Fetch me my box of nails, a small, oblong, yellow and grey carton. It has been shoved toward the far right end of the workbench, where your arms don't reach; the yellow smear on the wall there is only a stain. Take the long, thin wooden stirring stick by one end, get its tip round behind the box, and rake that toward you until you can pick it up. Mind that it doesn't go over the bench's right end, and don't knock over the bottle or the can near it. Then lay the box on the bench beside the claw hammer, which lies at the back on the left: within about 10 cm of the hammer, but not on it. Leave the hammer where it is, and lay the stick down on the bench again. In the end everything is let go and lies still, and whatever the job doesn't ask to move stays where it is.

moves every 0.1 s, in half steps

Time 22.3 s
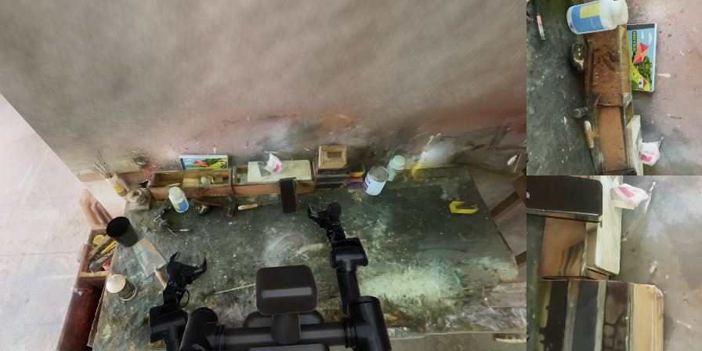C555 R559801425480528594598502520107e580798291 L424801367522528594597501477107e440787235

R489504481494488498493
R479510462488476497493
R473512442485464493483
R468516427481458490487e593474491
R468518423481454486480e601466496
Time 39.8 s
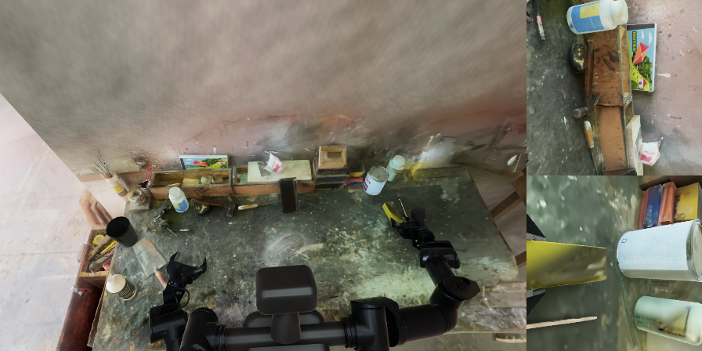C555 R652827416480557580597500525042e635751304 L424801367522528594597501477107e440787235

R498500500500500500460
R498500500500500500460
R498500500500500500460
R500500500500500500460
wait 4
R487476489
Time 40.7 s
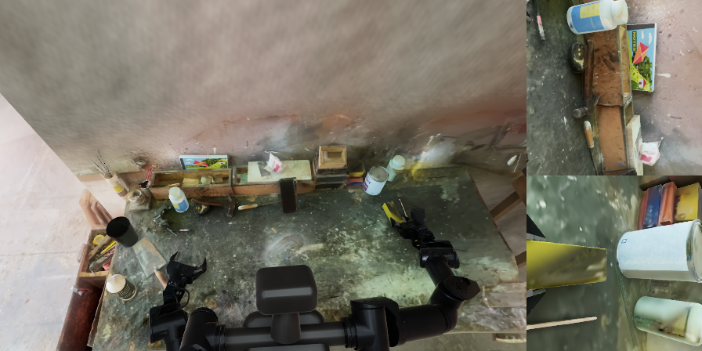C555 R651827416480557580597500524041e636750303 L424801367522528594597501477107e440787235

R472454478
R434448471500492500490
R402462468498488500490
R368480469498484502490
R356490473500484500490
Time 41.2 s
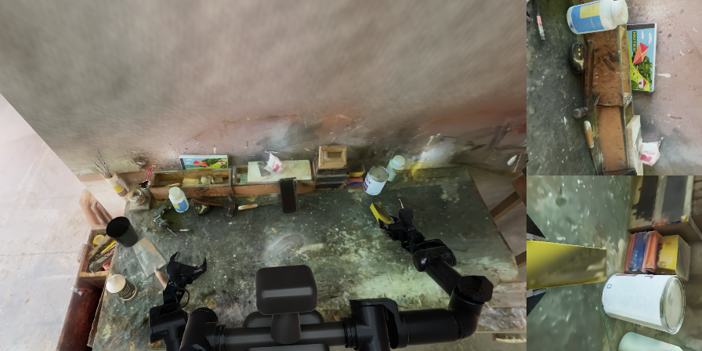C555 R630817410475557578595500530041e641738296 L424801367522528594597501477107e440787235

R347494476500484500490
R347494478500482502490
R347490480500482502490
R349490480500484502490
R343488482502484502490
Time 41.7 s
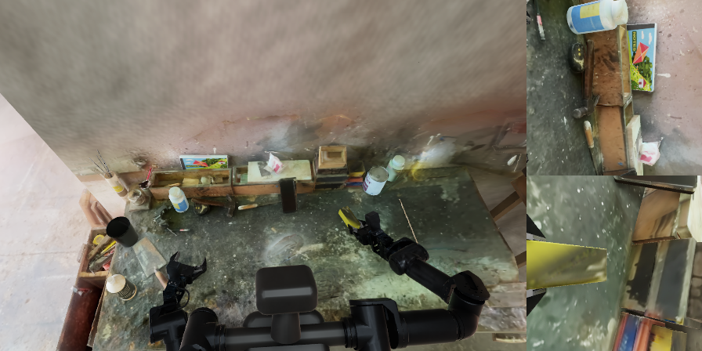C555 R594817404466558574590499543041e640739297 L424801367522528594597501477107e440787235

R345486484502484502490
R343486486502482504490
R342484490502482504490
R342486494502482502490
R340484495504482504490
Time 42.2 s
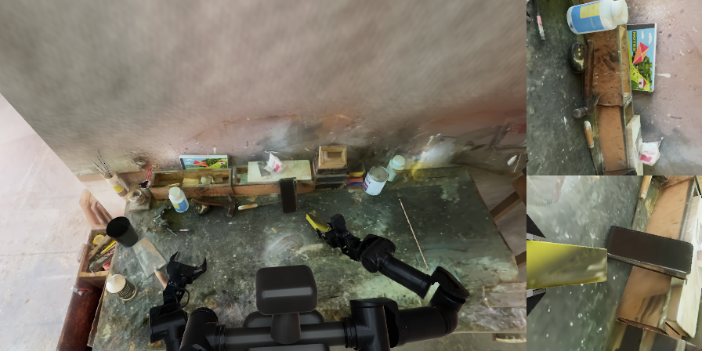C555 R557816400456559568583499555041e633754303 L424801367522528594597501477107e440787235

R340486497504482504490
R340488495502482504490
R340488499502482504490
R339490503502480504490
R341494507502480502490
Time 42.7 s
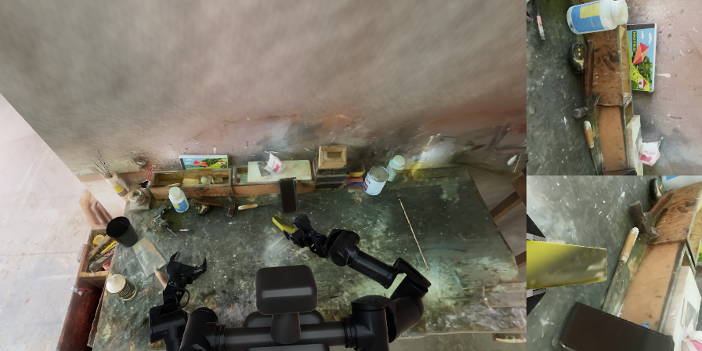C555 R520817399446559560574500567041e615772317 L424801367522528594597501477107e440787235

R341494509502480502490
R341494511502480502490
R340496513502480502490
R340498513502478502490
R342498514502478502490
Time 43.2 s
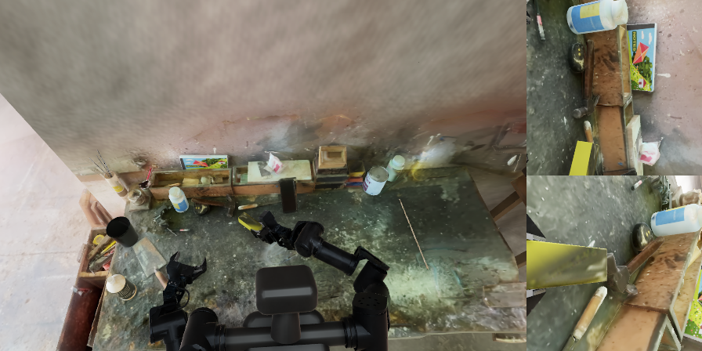C555 R483819402436558550561500579041e587778331 L424801367522528594597501477107e440787235

R348500514502480502490
R350500514502480502490
R384514517500486500490
R416526519500492500490
R457536517
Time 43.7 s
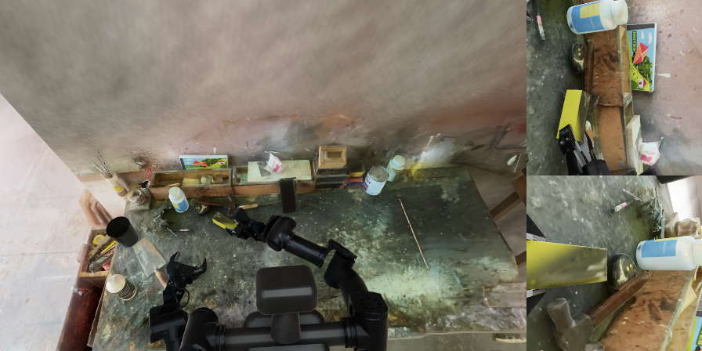C555 R456823407430557542552500586041e563775338 L424801367522528594597501477107e440787235

R477534508e473488508
R492518503e491490507
R498504504
R496494502
R496494500
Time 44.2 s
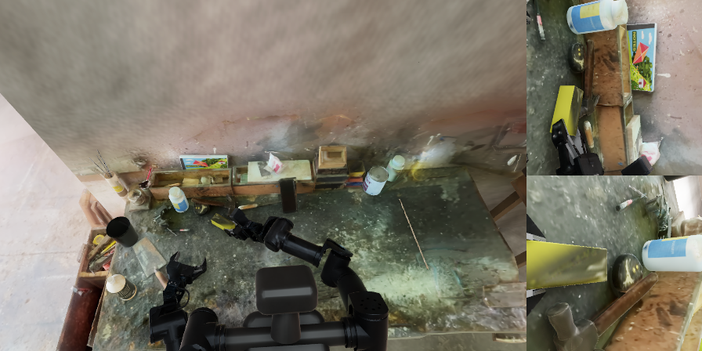C555 R454827407430558542551500586041e560774339 L424801367522528594597501477107e440787235

R496494500
R496494500
R496496500
hold
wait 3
R500500500500500500521
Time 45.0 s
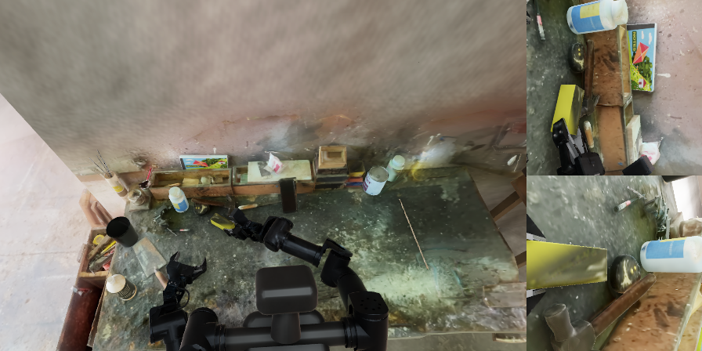C555 R454827407430558542551500586042e560774339 L424801367522528594597501477107e440787235

R500500500500500500521
R500500500500500500519
R502504500500500500506
R502504500
R502504500
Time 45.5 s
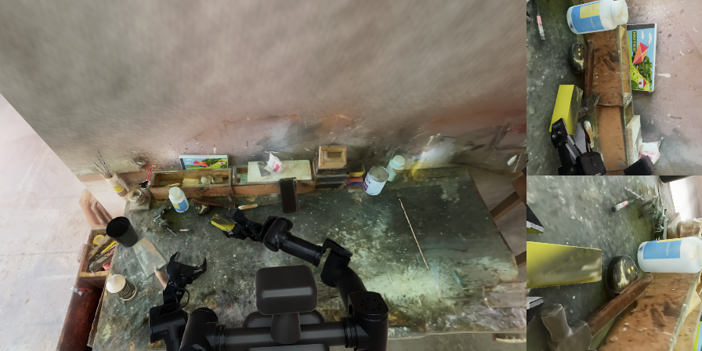C555 R453826408429557542551500586061e560774339 L424801367522528594597501477107e440787235

R502504500
R515490491
R527476482
R540460479
R546454478
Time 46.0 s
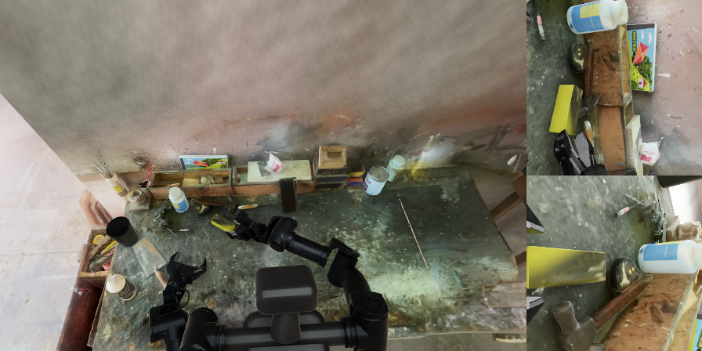C555 R459821404430558542551500586061e568774339 L424801367522528594597501477107e440787235

R550444476502500500513
R552440474502500500513
R544446479502500502515
R535456483500502502508e544486503
R521478492500502500505e526488504
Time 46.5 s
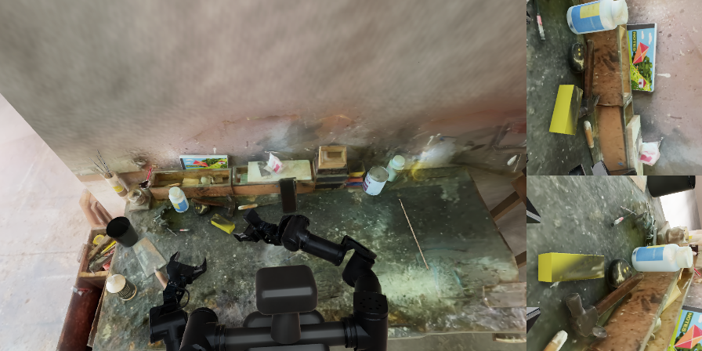C555 R469809398429557542552501586078e580774338 L424801367522528594597501477107e440787235

R508490501
hold
hold
hold
hold
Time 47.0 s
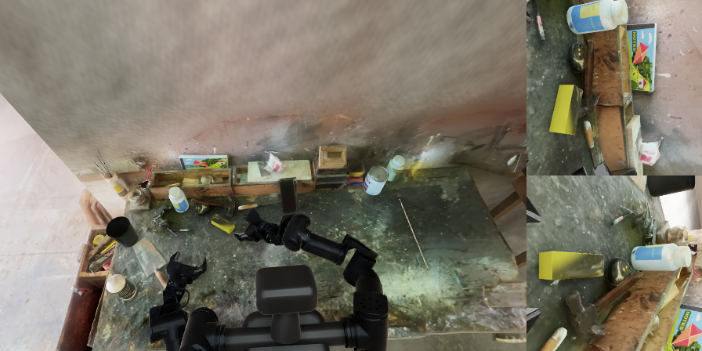C555 R469809398430557542552500586079e581773339 L424801367522528594597501477107e440787235

hold
hold
hold
hold
hold
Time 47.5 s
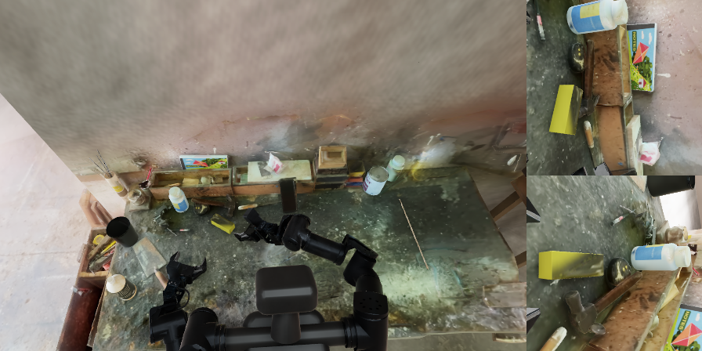C555 R469809398430557542552500586079e581773339 L424801367522528594597501477107e440787235

hold
hold
hold
hold
hold
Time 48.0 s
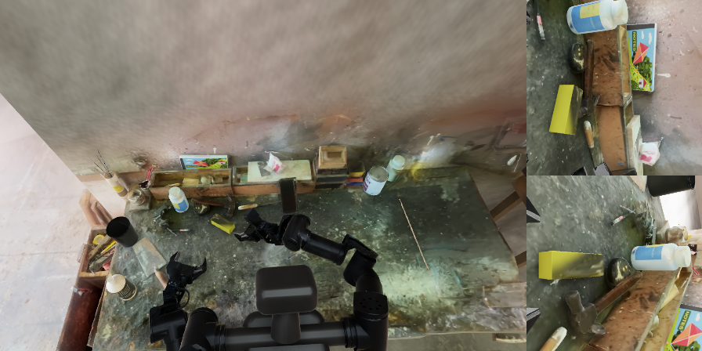C555 R469809398430557542552500586079e581773339 L424801367522528594597501477107e440787235

done
